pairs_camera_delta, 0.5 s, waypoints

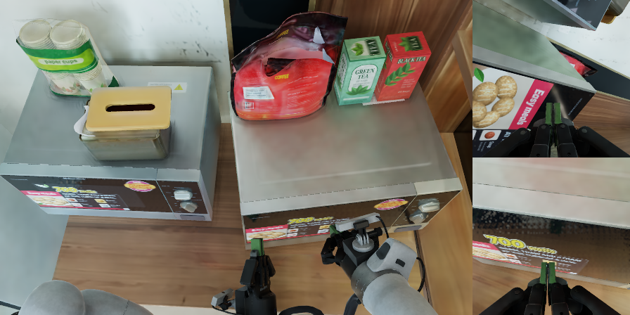R 225 168 918, -19 -34 92, 95 -29 9, 0. L 49 202 945, -5 -100 9, -51 -5 -86, 0. Camera 1122, -6 -48 -88

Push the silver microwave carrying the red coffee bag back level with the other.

R: position x=-10 y=+1 z=-3 rotation rx=+0.3 ry=-0.8 rz=-0.6 grip=+1 | L: position x=+1 y=-1 z=-2 rotation rx=-0.1 ry=-2.9 rz=+1.0 grip=+1
